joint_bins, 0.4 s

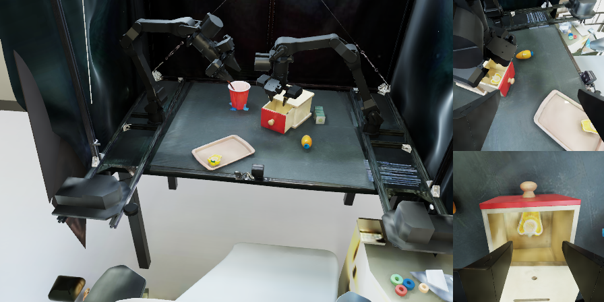R joints -8 119 109 -81 5 -59, 23 -63 126, 10 -2 -100, 53 85 4, 55. L joints -1 70 73 -44 -1 1, -76 115 287, -16 -75 -64, -97 23 -2, 86. Camera -1344 37 872, 80 7 -60, 9 -100 0

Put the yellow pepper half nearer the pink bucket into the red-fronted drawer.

128 128 133 123 127 128 161 128 128 128 128 128 128 255
